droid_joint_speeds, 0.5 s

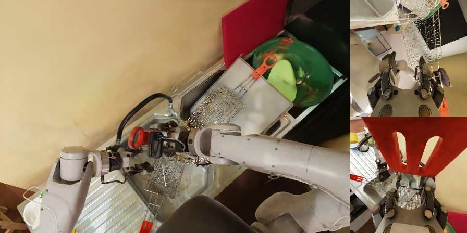R joints 106 -71 -76 -130 42 -8 3, 419 -107 534, 71 46 -53, 68 -63 37, 53. L joints -9 -65 -3 -72 -94 57 -53, 400 -70 437, -39 -81 -44, 60 -58 55, 55. Camera 169 12 1305, 31 -25 -91, -63 -78 0

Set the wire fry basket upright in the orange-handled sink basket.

[-0.03, 0.02, 0.08, 0.02, -0.12, -0.02, -0.01, 0.88, -0.09, 0.03, 0.18, -0.07, -0.36, -0.04, 0.19, 0.55]
